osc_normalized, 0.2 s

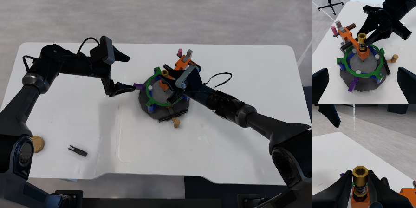R 395 -15 178, 60 76 -26, 79 -62 2, 21. L 373 103 226, 18 -80 -58, -98 -22 0, 99. Camera 2 1 852, 40 2 -92, 2 -100 -1

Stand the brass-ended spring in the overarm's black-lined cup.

[-0.002, -0.003, -0.003, 0.000, 0.000, 0.000, 1.00, 0.000, 0.000, 0.000, 0.000, 0.000, 0.000, -1.00]
